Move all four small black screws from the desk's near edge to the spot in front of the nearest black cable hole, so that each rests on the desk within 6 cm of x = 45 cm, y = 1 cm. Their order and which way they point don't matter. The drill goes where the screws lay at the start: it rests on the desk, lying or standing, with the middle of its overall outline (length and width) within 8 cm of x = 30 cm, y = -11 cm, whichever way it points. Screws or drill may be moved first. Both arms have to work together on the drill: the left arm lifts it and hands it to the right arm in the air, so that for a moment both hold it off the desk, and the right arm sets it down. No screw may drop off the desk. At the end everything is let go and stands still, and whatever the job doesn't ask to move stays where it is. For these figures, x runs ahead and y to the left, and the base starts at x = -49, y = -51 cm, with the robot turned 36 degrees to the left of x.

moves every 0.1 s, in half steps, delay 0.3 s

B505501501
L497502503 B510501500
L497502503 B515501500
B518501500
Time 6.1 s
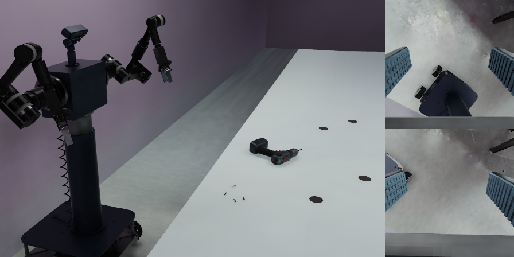C520 R387651609529595492533482407085 L465651845527595489534479408085 E500534

B518501500
B518502500
B518502500
B519502500
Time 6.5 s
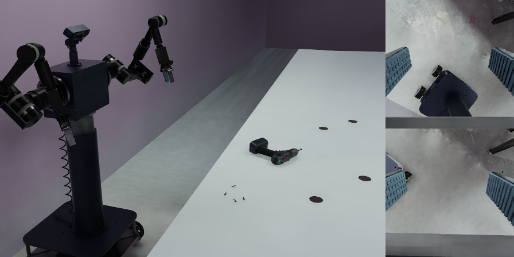C520 R391651608529595492533482407085 L469651844527595489534479408085 E500534

B519502500
B519501500
B519501500
B519501500
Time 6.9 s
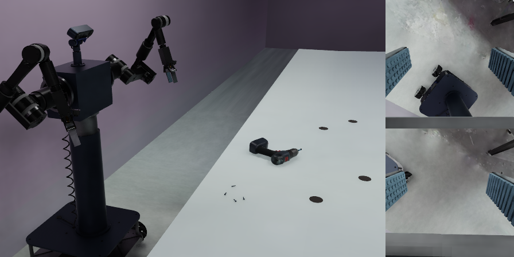C520 R396651607529595492533482407085 L474651842527595489534479408085 E500534

B519502500
B518502500
B518502500
B518502500
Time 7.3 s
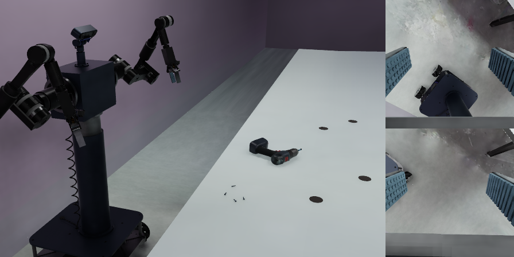C520 R401651605529595492533482407085 L478651841527596489534479408085 E500534

B519502500
B519502500
B519502500
B519501500
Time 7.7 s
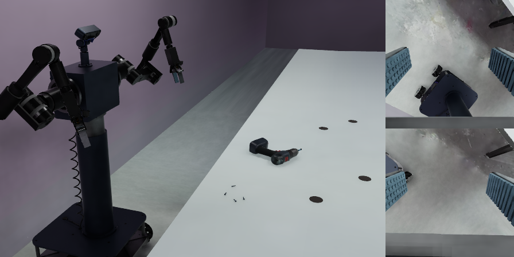C520 R406651604529595492533482407085 L483651840527596489534479408085 E500534

B519501500
B518501500
B518502500
B518502500
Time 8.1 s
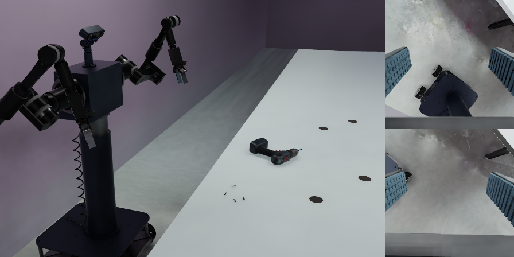C520 R411651603529595492533482407085 L488651838527596489534479408085 E500534

B519502500
B519502500
B519502500
B519502500
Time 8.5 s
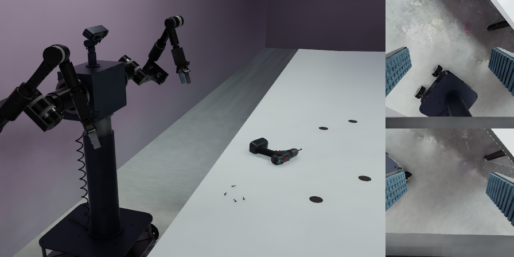C520 R415651601529595492533482407085 L493651837527596489534479408085 E500534

B519501500
B519501500
B518501500
B518502500
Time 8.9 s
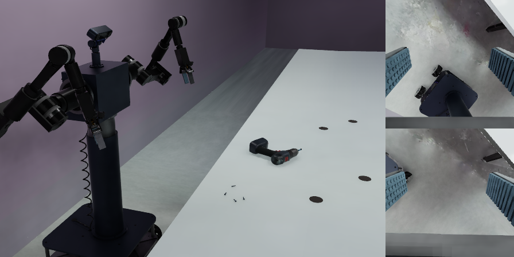C520 R420651600529595492533482407085 L497651836527596489534479408085 E500534

B518502500
B519502500
B519502500
B519502500
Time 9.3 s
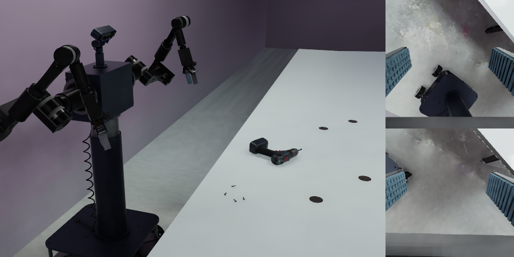C520 R424651599529595492533482407085 L501651834527596489534479408085 E500534

B519502500
B518501500
B518501500
B518501500
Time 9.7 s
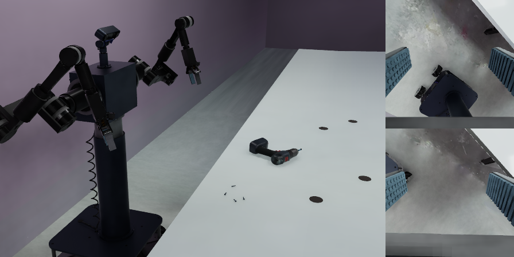C520 R429651597529595492533482407085 L506651833527596489534479408085 E500534

B519502500
B519502500
B519502500
B519502500
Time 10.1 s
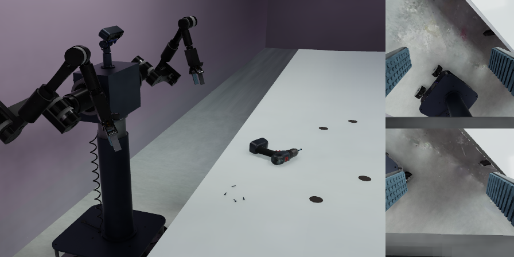C520 R434651596529595492533482407085 L511651832527596489534479408085 E500534

B519502500
B519502500
B519501500
B518501500
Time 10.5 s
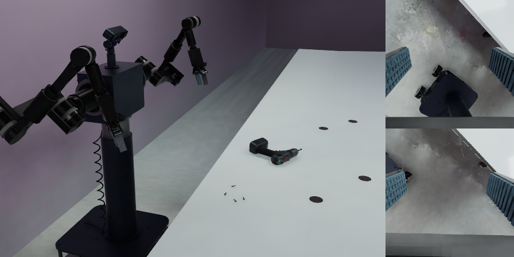C520 R439651595529595492533482407085 L516651830527596489534479408085 E500534

B518501500
B518502500
B519502500
B519502500
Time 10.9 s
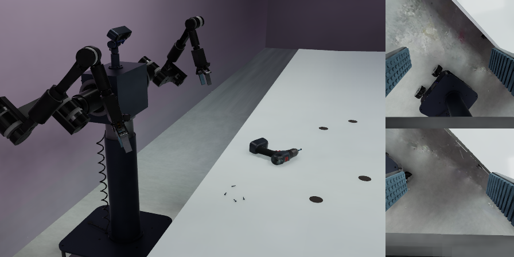C520 R443651593529595492533482407085 L521651829527596489534479408085 E500534

B519502500
B519502500
B518502500
B518501500
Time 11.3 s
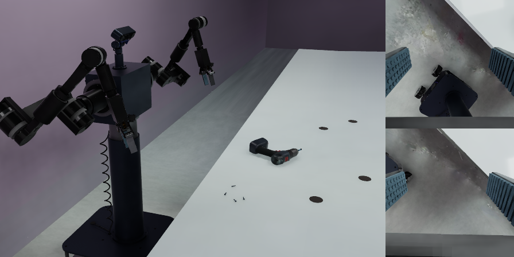C520 R448651592529595492533482407085 L526651828527596489534479408085 E500534

B518501500
B519501500
B519502500
B519502500
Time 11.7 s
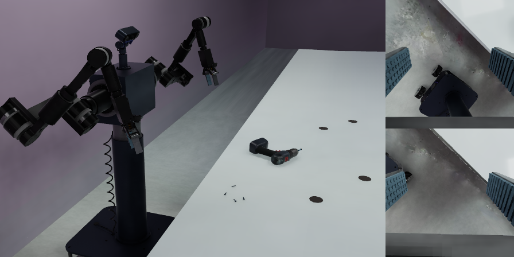C520 R453651591529595492533482407085 L530651826527596489534479408085 E500534

B519502500
B519502500
B518501500
B518501500
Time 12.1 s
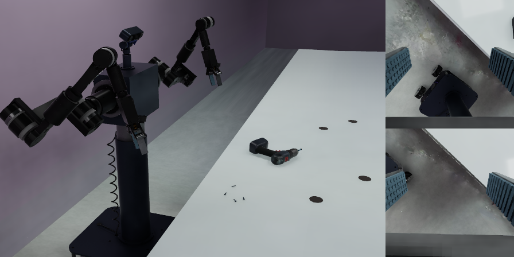C520 R458651589529595492533482407085 L535651825527596489534479408085 E500534

B518502500
B519502500
B519502500
B519502500
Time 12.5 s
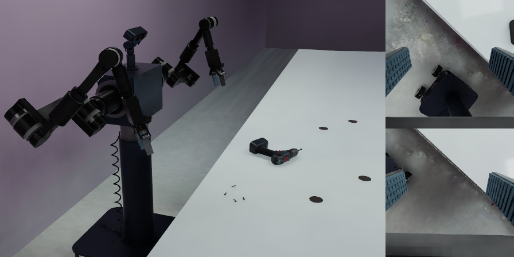C520 R463651588529595492533482407085 L540651823527596489534479408085 E500534

B519501500
B519501500
B518501500
B518502500
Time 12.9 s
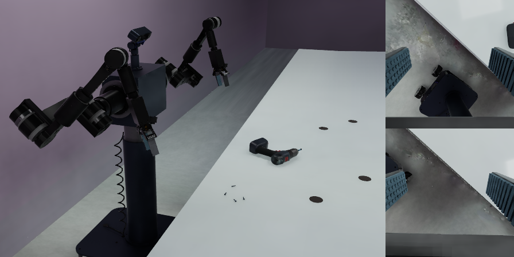C520 R468651586529595492533482407085 L545651822527596489534479408085 E500534

B518502500
B519502500
B519502500
B519502500
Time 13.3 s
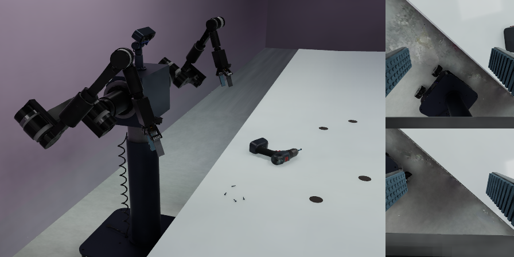C520 R472651585529595492533482407085 L549651821527596489534479408085 E500534

B519502500
B519502500
B519501500
B519501500
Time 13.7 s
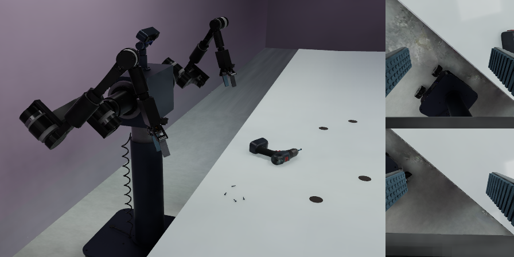C520 R477651584529595492533482407085 L554651819527596489534479408085 E500534

B518501500
B518502500
B518502500
B519502500
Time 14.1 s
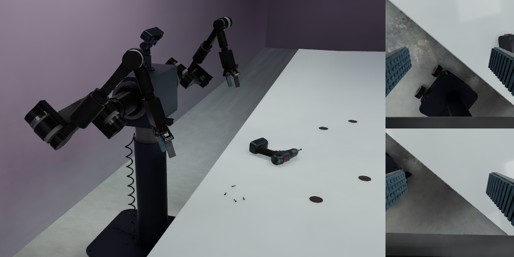C520 R482651582529595492533482407085 L560651818527596489534479408085 E500534

B519502500
B519502500
B519502500
B519501500
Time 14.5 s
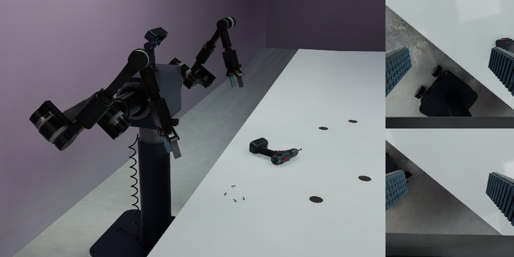C520 R486651581529595492533482407085 L564651817527596489534479408085 E500534

B519501500
B519501500
B518502500
B518502500
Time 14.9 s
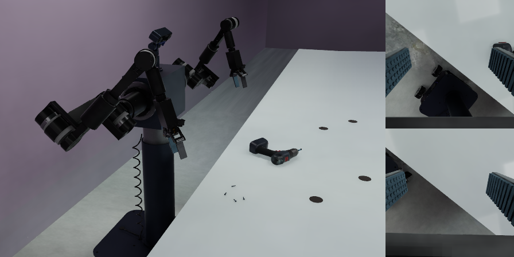C520 R492651579529595492533482407085 L569651815527596489534479408085 E500534

B518502500
B518502500
B519501500
B519501500
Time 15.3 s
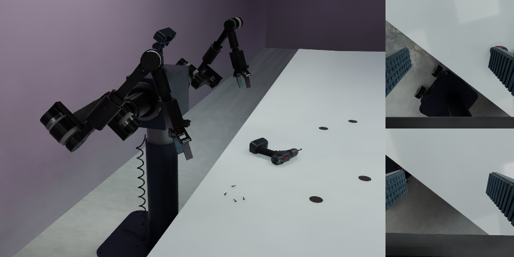C520 R497651578529595492533482407085 L574651814527596489534479408085 E500534

B519501500
B519502500
B519502500
B519502500
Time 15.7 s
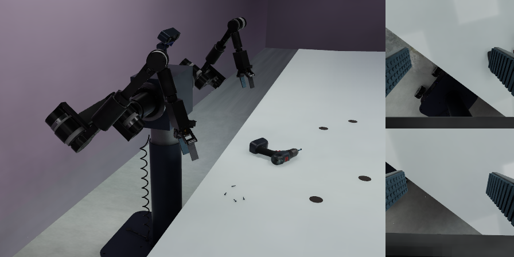C520 R501651577529595492533482407085 L579651812527596489534479408085 E500534

B519502500
B513501500
B508501500
hold
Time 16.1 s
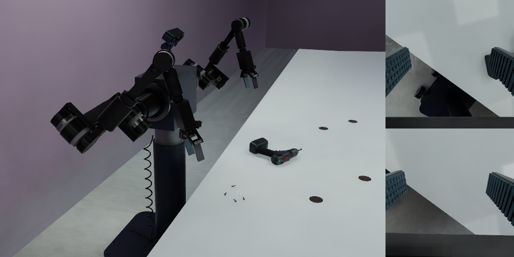C520 R506651575529595492533482407085 L583651811527596489534479408085 E500534

hold
hold
R508508510501514502494
R515516518502530506494
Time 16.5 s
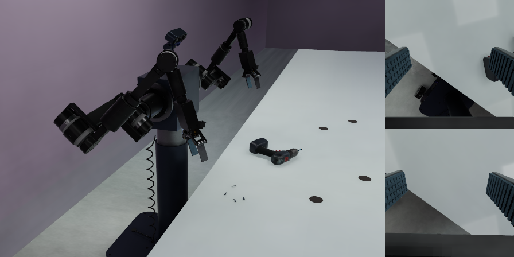C520 R507651575529595492533482407085 L585651811527596489534479408085 E500534

R524528532503538509490
R532536544503542509495
R543550559503546509493
R550558567506552511495
R555562574508554510492
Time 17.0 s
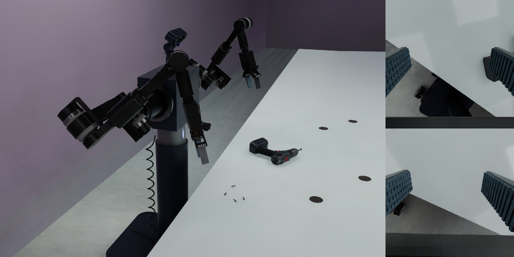C520 R512656581521597487505486401075 L585651810527596489534479408085 E500534

R559566579510556509495
R558568582510556509492
R558566582511556507495
R557570580510554505495
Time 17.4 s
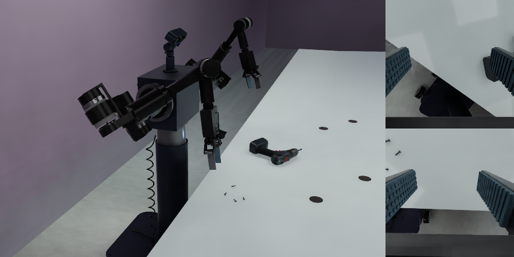C520 R524668596509599486463490408066 L585651810527596489534479408085 E500534

R556574578512554504500
R545574563511548502500
R534574550509546501500
R521564531508540499500
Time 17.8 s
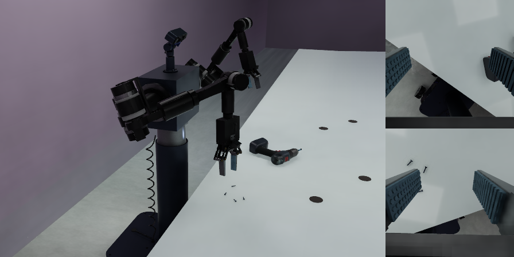C520 R537683614501600493427496432060 L585651811527596489534479408085 E500534

R510554518508534499500
R504536507504520501500
R501522502
R500512500
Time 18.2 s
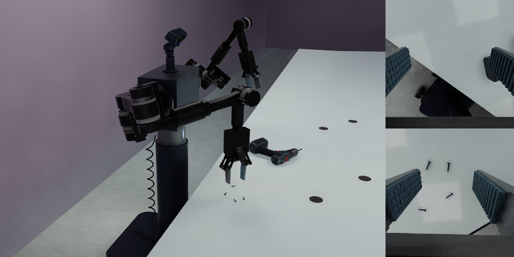C520 R543697622500600500409500458060 L584651811527596489534479408085 E500534

hold
hold
hold
R499512498500502500468
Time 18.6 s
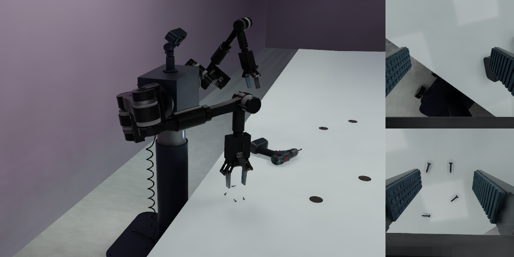C520 R543699622500600500408500460060 L584651811527596489534479408085 E500534

R497524497500502500468
R494540496500502500478
R494550496500504500500
R495544497500504500506
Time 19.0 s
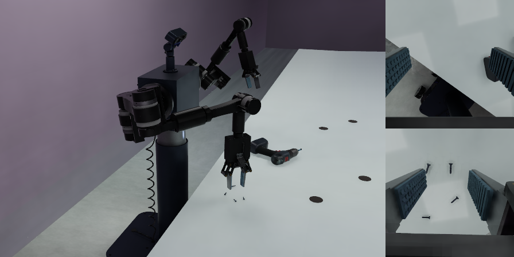C520 R543702622500600500408500461029 L584651811527596489534479408085 E500534

R497534497
R497522499
R497514499
R500506500
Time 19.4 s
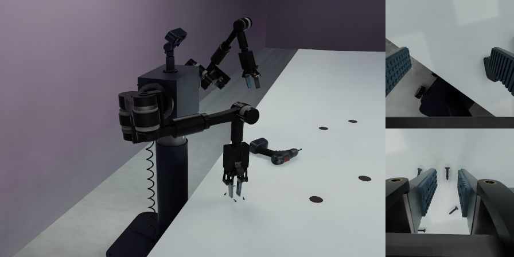C520 R542711621500600500407500463025 L584651811527596489534479408085 E500534

hold
hold
hold
R500502500
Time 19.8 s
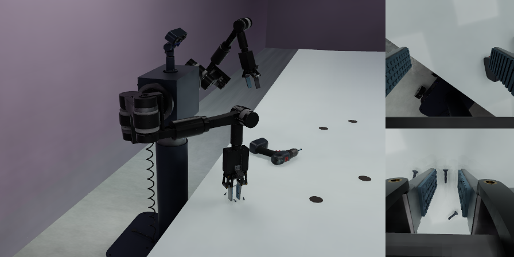C520 R542713621500600500407500463025 L584651811527596489534479408085 E500534

R502504499
R502504499
R501504502
R501506502
R502504499
R500504500
R501504502
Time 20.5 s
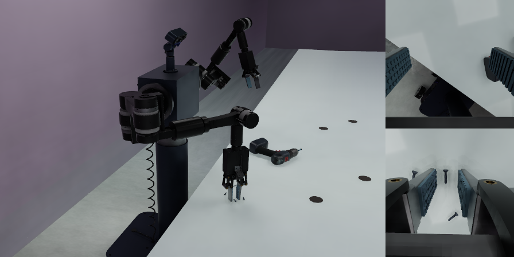C520 R542713621500600500407500463025 L584651811527596489534479408085 E500534

R500506500
R500506500
R500506500
R500504500
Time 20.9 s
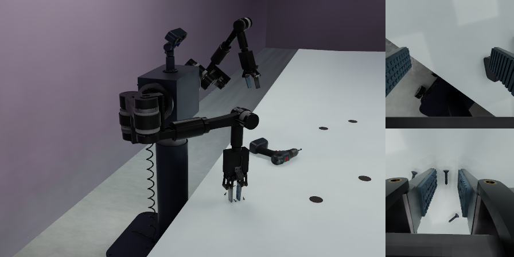C520 R542714621500600500407500463025 L584651811527596489534479408085 E500534

R500504500
R500500500
hold
hold
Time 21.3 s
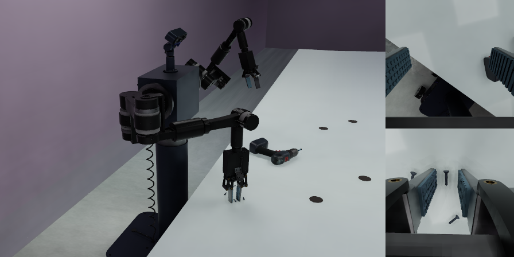C520 R542715621500600500407500463025 L584651811527596489534479408085 E500534

R500498500
R498496501
hold
R500500500500500500483
R500500500500500500483
R500500500500500500488
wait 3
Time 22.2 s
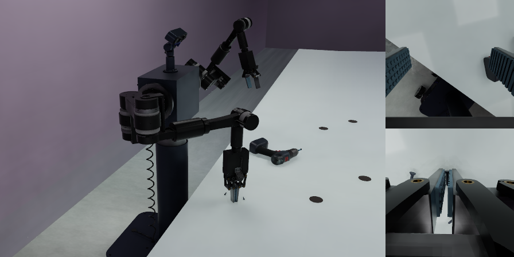C520 R542715621500600500407500463005 L584651811527596489534479408085 E500534

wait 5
R500490500500500500522
R500482500500500500522
R502474499500498500516
R500468500
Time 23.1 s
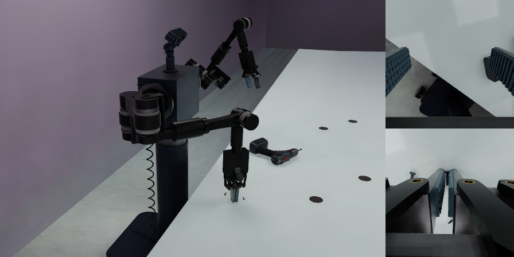C520 R542714621500600500407500463010 L584651811527596489534479408085 E500534

R502476499
R503484501
R500494500
hold
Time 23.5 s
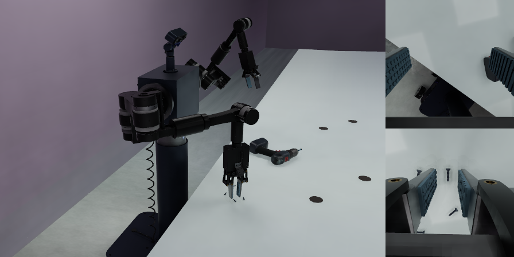C520 R542708621500600500407500462025 L584651811527596489534479408085 E500534

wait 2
R498508501
R498518501
R497524499
R496526499500502500500
R496522501
